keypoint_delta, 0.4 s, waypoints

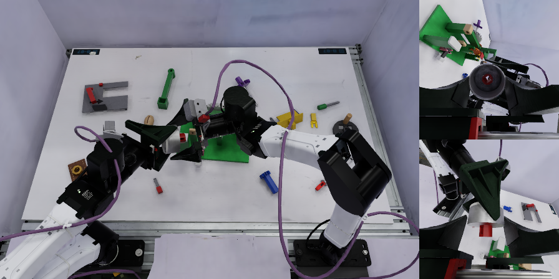R -115 723 394, -98 5 -21, -21 -15 97, 83. L -121 717 401, 46 31 83, 17 -95 25, 72. Camera 955, -2 88 48, 100 2 0

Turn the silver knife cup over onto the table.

R498492501489491542508499464 L501500500492539491506461511
